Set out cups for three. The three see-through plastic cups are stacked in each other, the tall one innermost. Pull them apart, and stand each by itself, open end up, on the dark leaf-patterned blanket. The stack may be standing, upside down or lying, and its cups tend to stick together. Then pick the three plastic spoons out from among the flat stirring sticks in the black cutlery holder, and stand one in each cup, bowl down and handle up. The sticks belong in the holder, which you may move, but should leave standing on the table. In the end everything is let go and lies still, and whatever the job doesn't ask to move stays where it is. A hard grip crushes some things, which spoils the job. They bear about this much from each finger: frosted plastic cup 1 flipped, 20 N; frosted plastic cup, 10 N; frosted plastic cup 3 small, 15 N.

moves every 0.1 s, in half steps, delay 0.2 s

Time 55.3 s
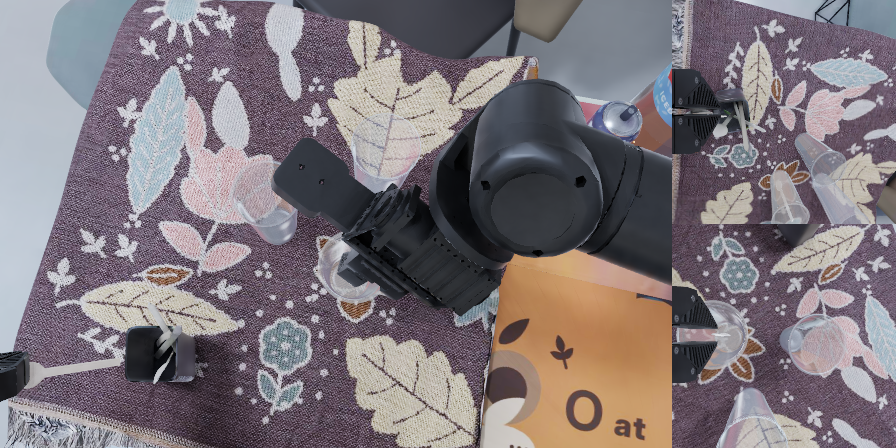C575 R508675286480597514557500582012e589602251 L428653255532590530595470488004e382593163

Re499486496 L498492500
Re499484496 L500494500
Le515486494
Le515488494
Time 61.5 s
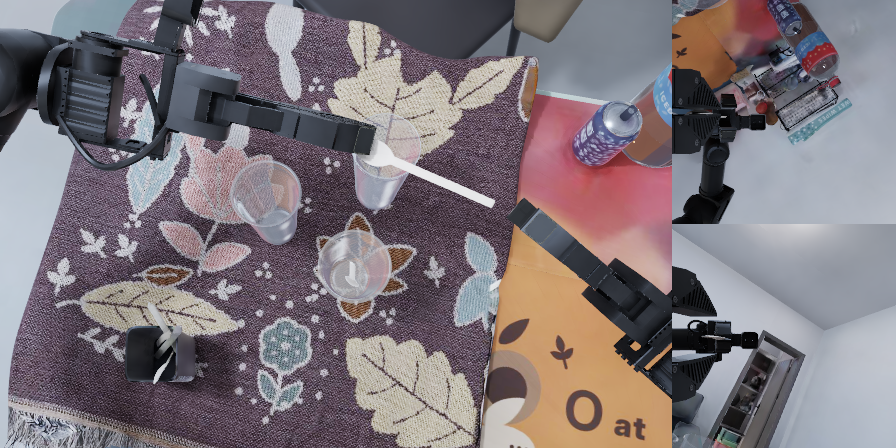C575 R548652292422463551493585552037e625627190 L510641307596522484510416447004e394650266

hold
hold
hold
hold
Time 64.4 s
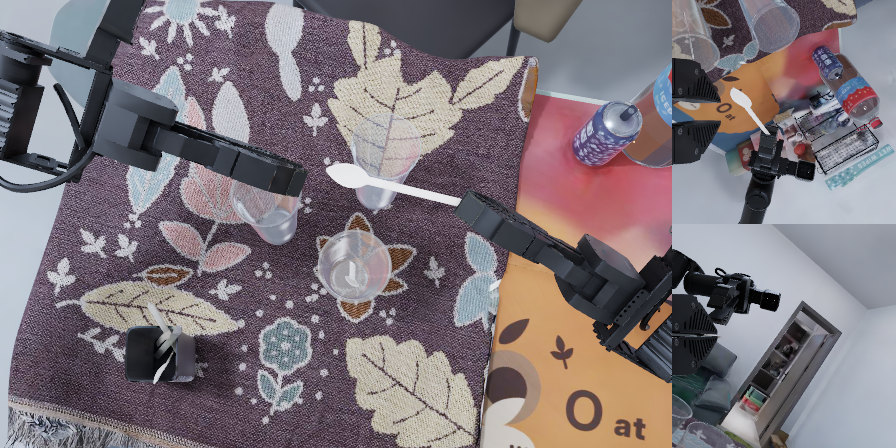C575 R532651295413484546514581557002e625626193 L493644297585550484535424446017e381632261

R475492506509494477500 L470512464502502522500e480456485
R472490505509494479500 L470514464502500524500
R464500503507490469500 L460520455502500532500
R470492504507492478500 L470512464502502524500
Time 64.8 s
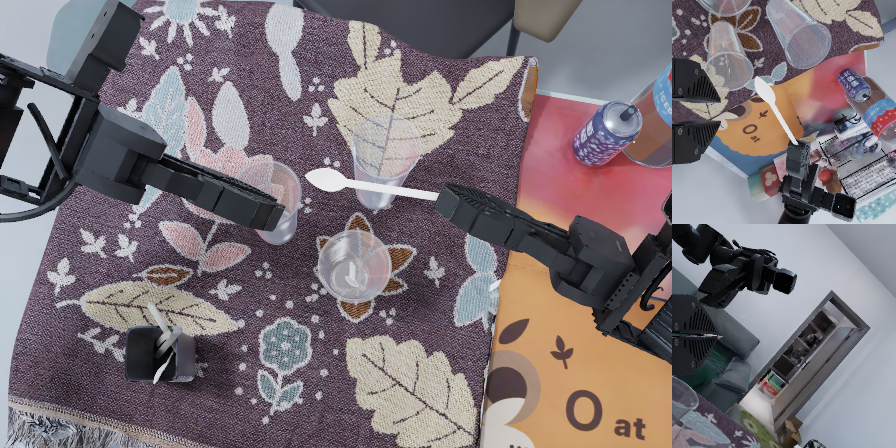C575 R526652296409499541527575561002e625625196 L485648288573567484550433445017e377624257

R472488505509492479500 L472512464502502524500
R464500505509490469500 L461518454502500532500e483424473
R472490505509492479500 L472512464502502522500
R472490505509492479500e493506529 L462514462503500528500e488388462
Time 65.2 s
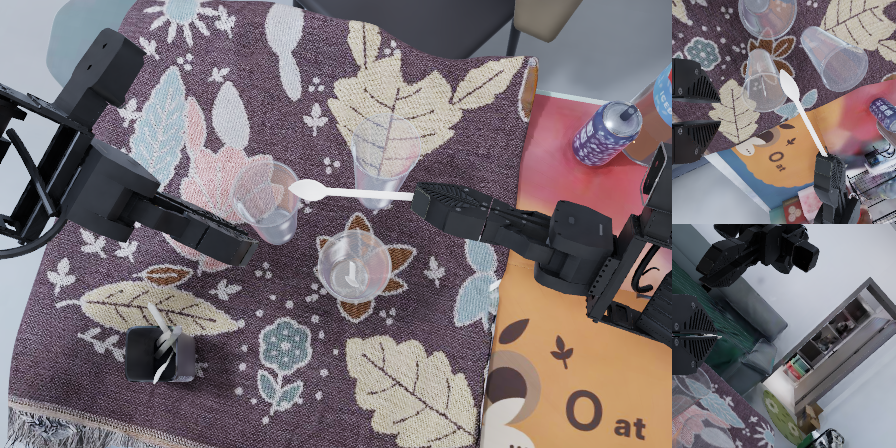C575 R520652296408514536535567565002e624624200 L479651281560579484560443444017e375619255

R467502506509492469500 L451518453505500536500
R470492505507494480500 L460514463504500530500e505378453
R472492505507492478500 L448516458505498536500e519356437
R467500506507490469500 L441518453506496540500e535348427
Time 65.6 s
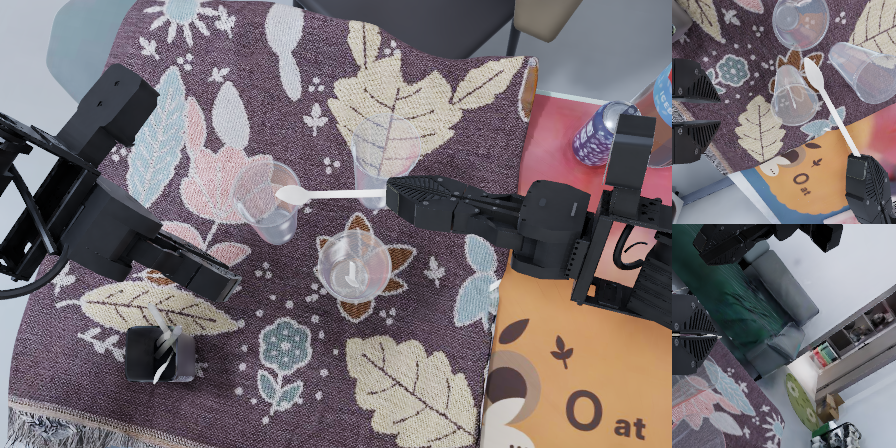C575 R514652298409528532542557570002e623625207 L474653273546587484567454442017e374601250

R471488507509492479500 L457512468505498528500
R473490507509494479500 L461512469504498526500
R469500508509492469500 L458518455502500532500e567392440
R470492504507492480500 L466512465503500526500e563410449
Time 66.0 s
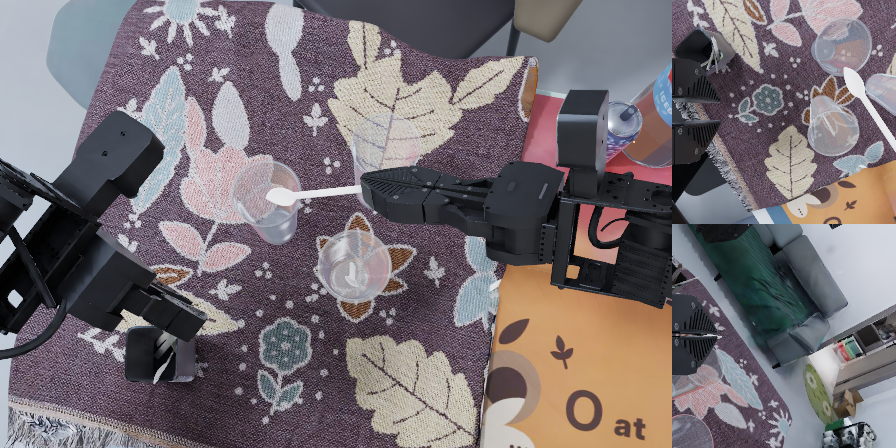C575 R509652299414543529548546575002e620623217 L465656265526596487576472442017e380577239

R468490506507492478500 L463516468503500526500
R467500508508492467500 L458522455503500534500
R468490504507492480500 L471514466502500524500e584430450
R472494505505492480500e463482549 L477522481502500524500
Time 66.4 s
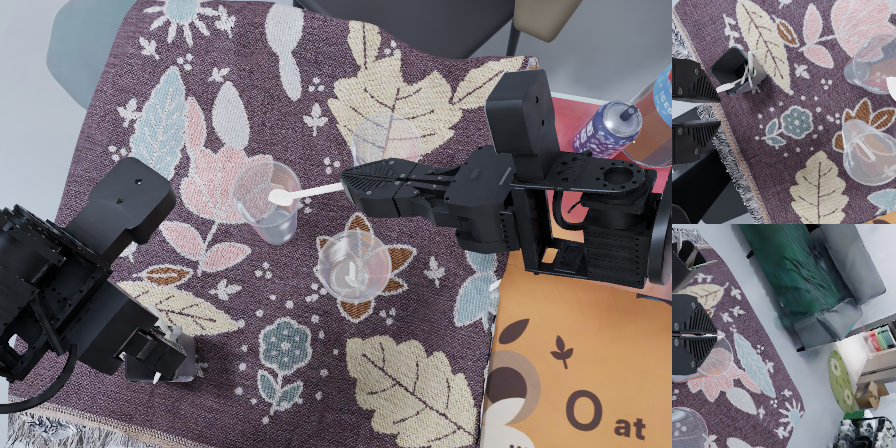C575 R503653300423558527552533579002e614619227 L458660257506599488580488441017e393561230

R473504509506492474500e453476557 L475534484503500528500
R466492505507492480500 L479532481500502525500
R474494504507494480500 L489526488500500516500e583474493
R474500504506494476500 L495526495500500515500e578480499
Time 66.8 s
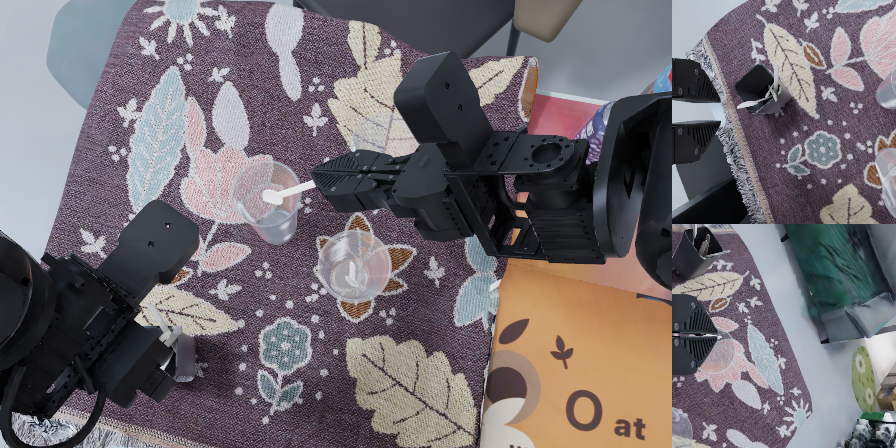C575 R497652301432569525551520583002e606614239 L453665253488599490581504441017e411549224

R472498505505492478500 L493524496500502515500
R483498504503494487500 L497518497501502510500
R489498505503498489500 L497510497
R489500505503498487500 L500504498
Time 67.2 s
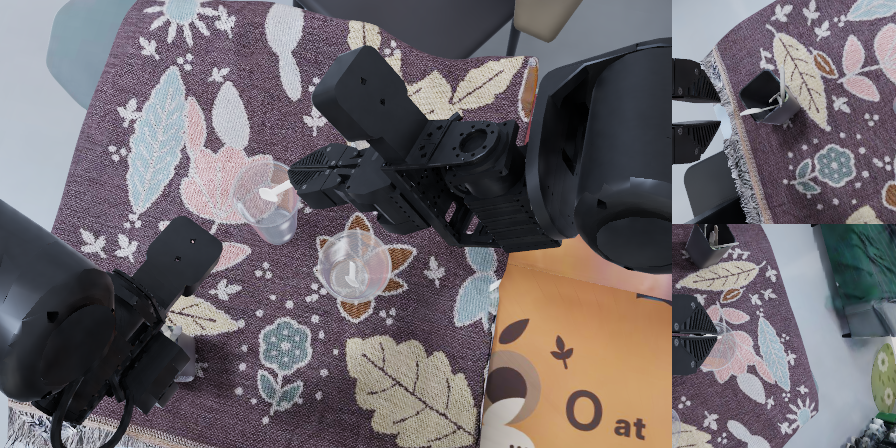C575 R492652301442577525549509586001e596607247 L452670252477597491580513441017e425546223

R484500502503496487500 L500502498
R487500505503496487500 L500504498
R492500502502498491500 L500504498499500502500
R495498503503498495500 Le515498500
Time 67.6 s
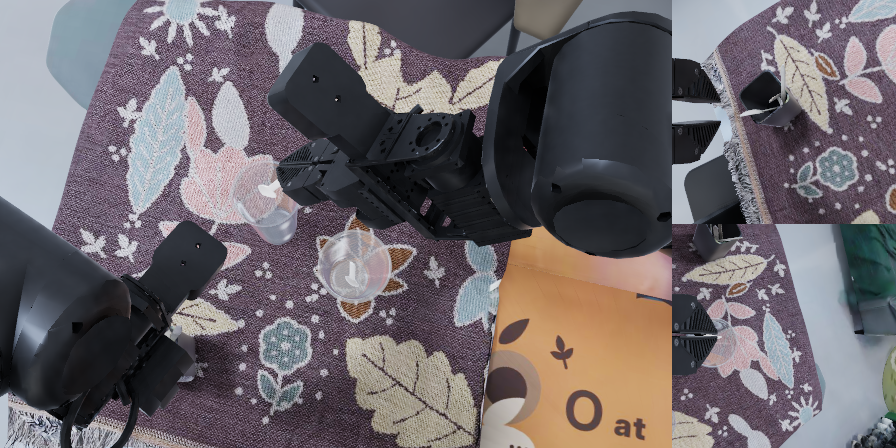C575 R489652302449582525548503588001e591603250 L451671251477597491580514441017e428545223

R495502503503498495500
R497502503
hold
hold
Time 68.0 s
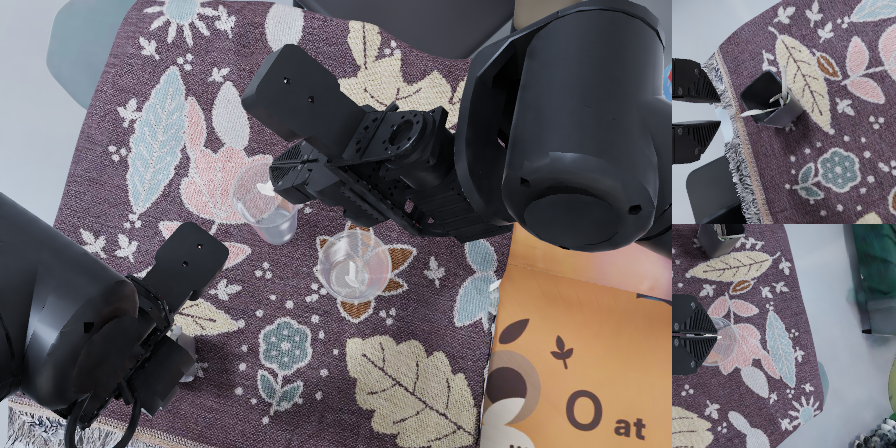C575 R488652302450583526547501588001e588601251 L451671251476596490580514441017e429545223

hold
R503504505500496498500 L506510507
R504508507500490498500 L510520514
R501518512500480500500 L511542518
R503530514500474498500 L509562520500498498500e492524581
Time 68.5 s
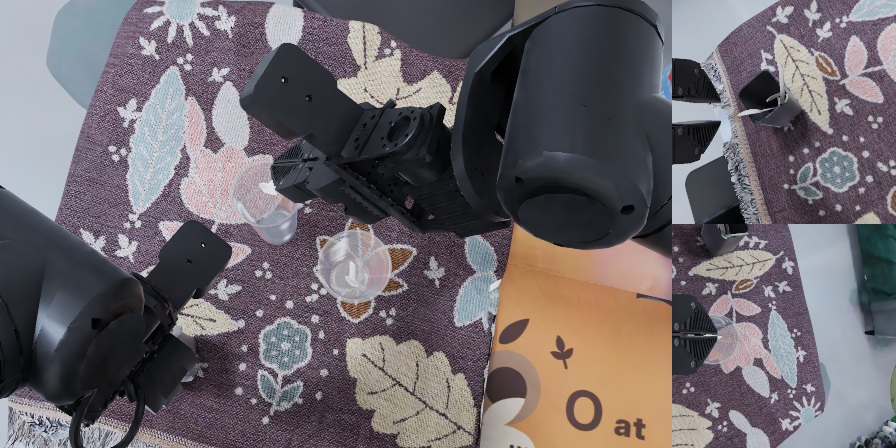C575 R489652303451584524544500590001e588601252 L452673253476596490580514441017e429546227

R501522506498484499500 L502542508e472524567
R495530503497488495500 L494544491
R492546510498484490500e480494509 L488560495
R493538506498488492500e484492508 L487550491e470532561
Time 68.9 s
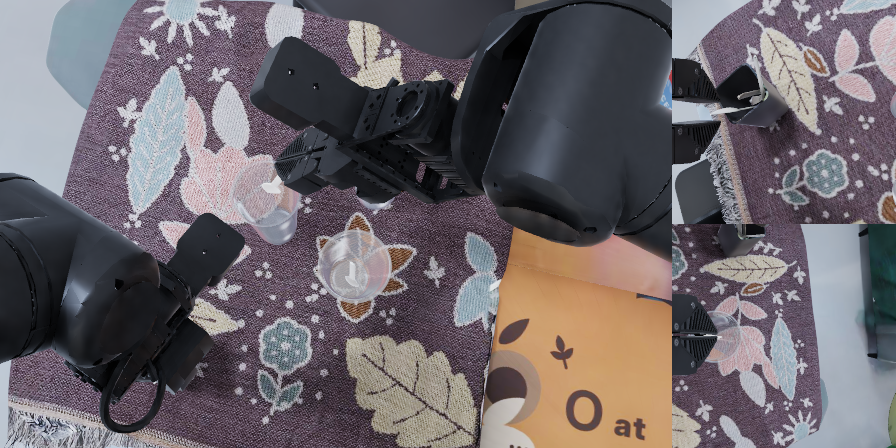C575 R489656305449584517532500595001e587604253 L453681256477597491580514442017e428549238

R491544504497496488500 L487538489e457536556
R483558506496500484500 L495540489
R484554500497498486500 L491532490
R486554502494500485500 L492520494e474524527
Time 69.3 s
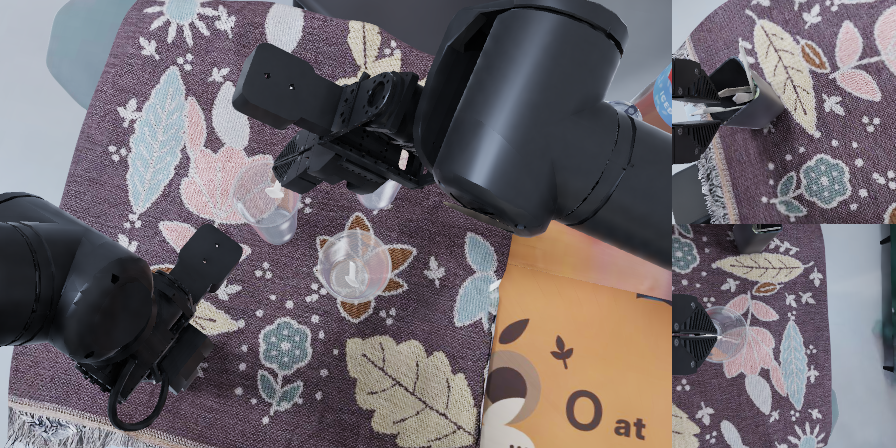C575 R487667307456589512526500596001e580603256 L451692255477597491580514442017e424555248

R483564504494500483500 L493514498e466524527
R482556501496498484500 L499512494
R485558500497500486500 L499506496
R484566504496500484500
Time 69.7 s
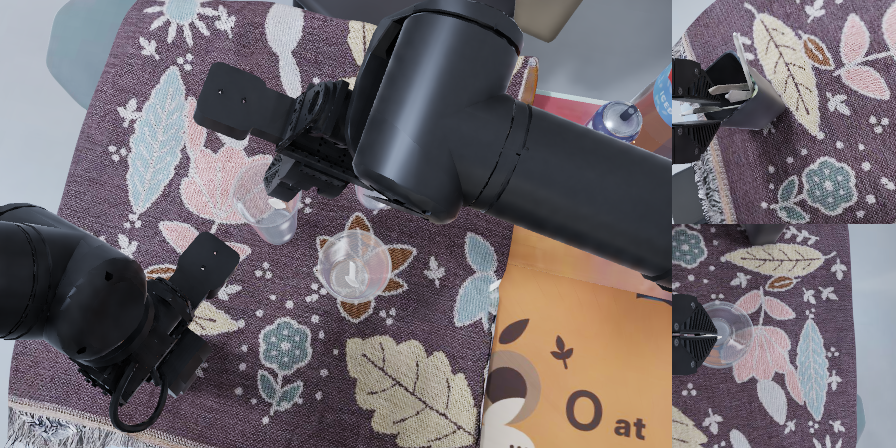C575 R484678308466594509526500597001e570605260 L450695255477597490580513442017e420559253

R489550499495500489500e459500508 Le484510508
R493538498497500495500e476500504 L498502499500500500482e482512509
R498538507499500496500 L501502498500500500482
R498536500 L500502500500500502489
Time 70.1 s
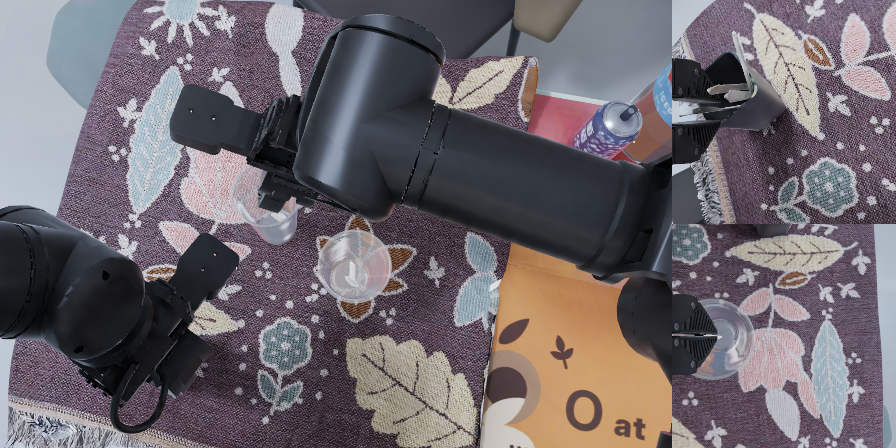C575 R481687308473596507526500597001e562606262 L450695255476597490580514442014e419560254

R497524497 L500502500500500500492
R498510500500500500514 L501496496500500498492e484506500
R498504499500500500512 L500492494500500498492e481502497
R498500499500500500509 L502470485
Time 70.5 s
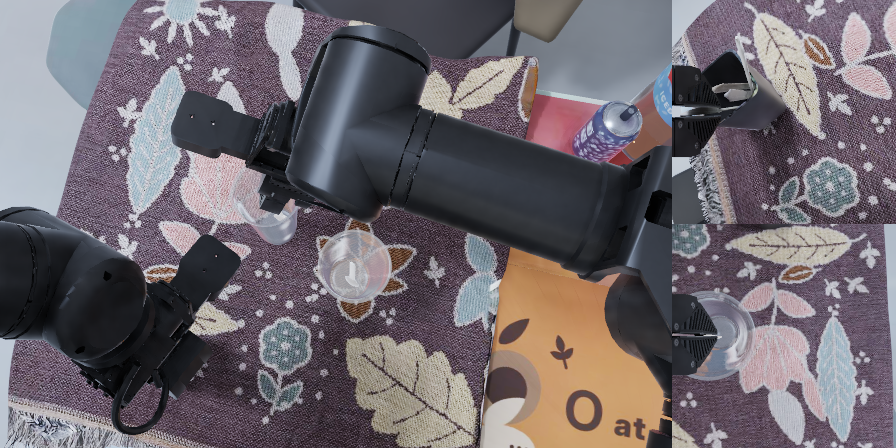C575 R481692308474596507526500597002e561608262 L450695254476597490580514441008e419560254

L505450478500500500494
R500492498 L507438480
R500486498 L507434478
R498480500 L500434484
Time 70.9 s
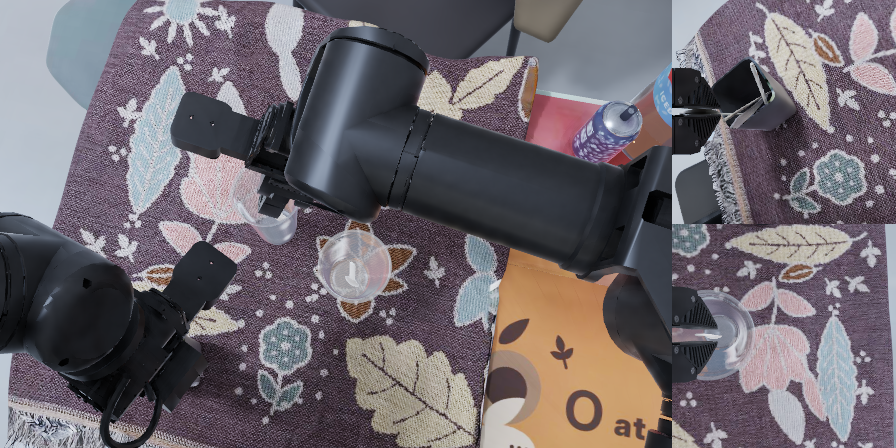C575 R481692308474596507526500597012e560608262 L451689250477597488580512442005e419556245

R498456499 L491414488508500506496
R498432499 L503396481
R497436503 L505408495506500500496
R499458502 L507432502
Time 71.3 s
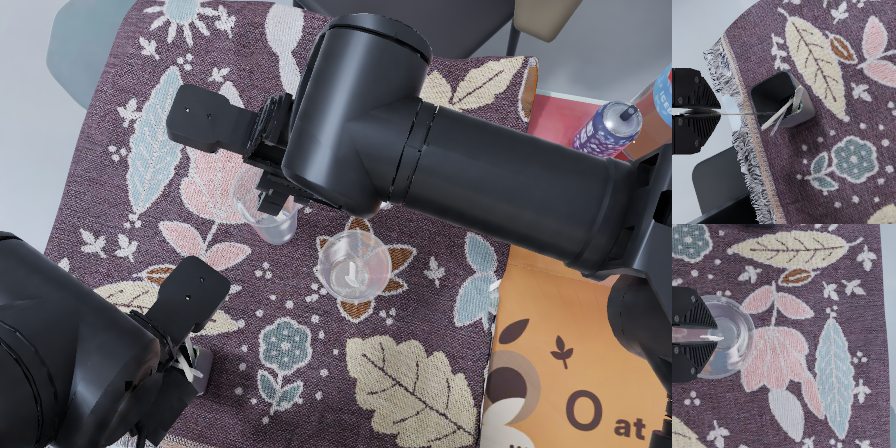C575 R481686308475597506526501597012e560605262 L451673243476596488580512441005e437544217

R500474498 L505448503
R498478499e499470494 L503458503
R498484499e499472494 L503470503
R503490503 L503474503
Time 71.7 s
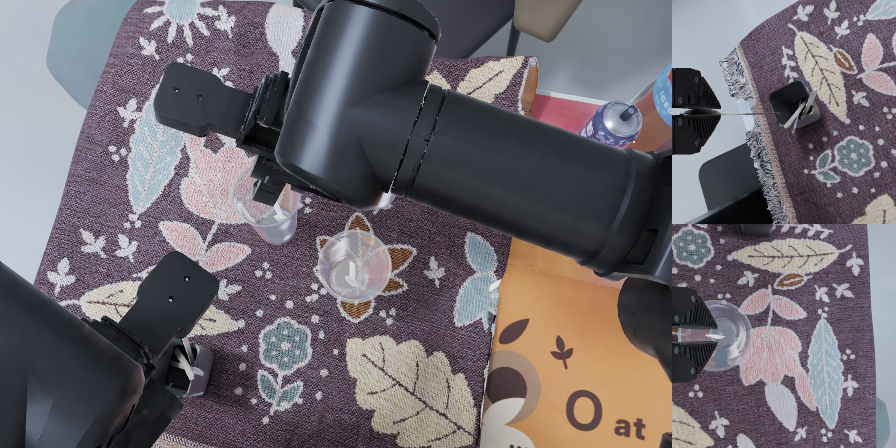C575 R481678308474596506526501597012e560599261 L452659242476596489580514442005e435544202

L500478502
L501480504
L501482504
R498498499 L499484504
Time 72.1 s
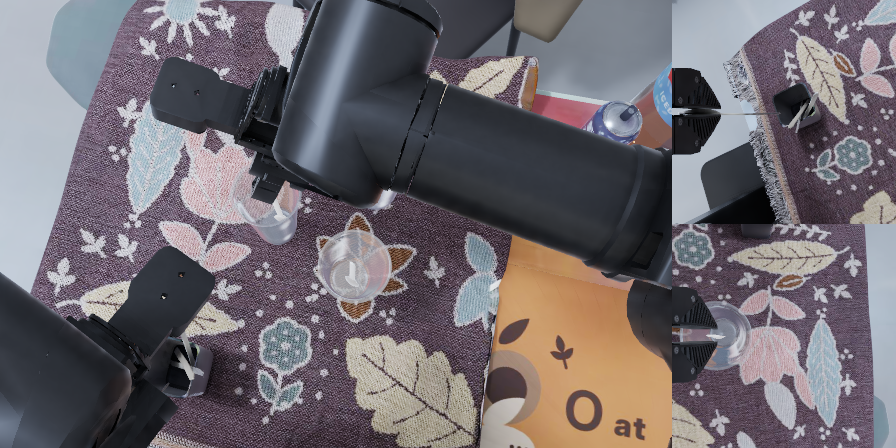C575 R481677308475596507526500597012e559596260 L452655242476597489580513442005e434544200

L499484502
Re499486496 L499486502e503502487
Re501486496 L499492504e507502488
R503498503 L497494505
